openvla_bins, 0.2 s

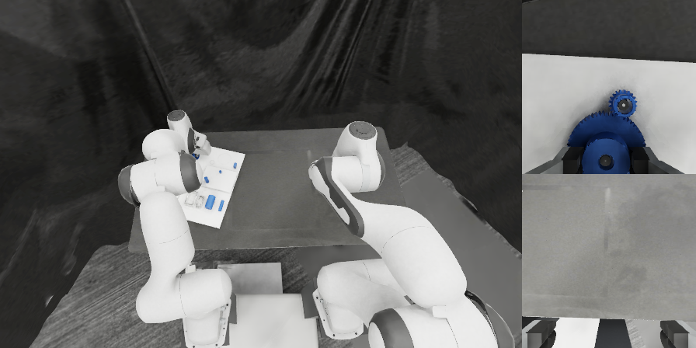R 257 16 986, 0 46 89, 100 -5 3, 78. L -329 -97 1377, 1 47 88, 98 18 -10, 33. Camera 1197, -1 -47 -88

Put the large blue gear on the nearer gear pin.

128 128 128 128 128 128 255 128 127 126 129 128 127 0
